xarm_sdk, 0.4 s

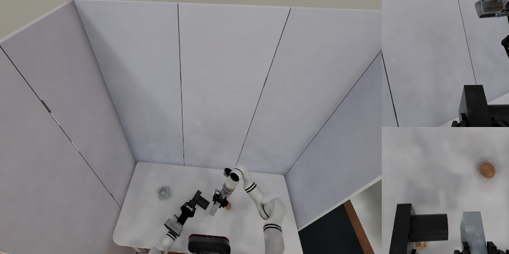R 347 -93 222, -10 19 -98, -52 -85 -11, 29. L 366 56 175, 85 -52 -3, -52 -83 -20, 29. Camera -70 64 1353, 67 0 -74, 1 -100 1
right.set_servo_cartesian([346.6, -92.7, 222.0, -173.3, 10.5, -30.3])
right.set_gripper_position(398)
left.set_servo_cartesian([365.8, 55.8, 174.8, -99.4, -78.4, -112.3])
left.set_gripper_position(398)

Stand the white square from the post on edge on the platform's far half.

right.set_servo_cartesian([346.3, -92.9, 222.0, -173.4, 10.6, -30.3])
right.set_gripper_position(0)
left.set_servo_cartesian([365.6, 45.5, 165.5, -92.3, -62.8, -121.3])
left.set_gripper_position(0)
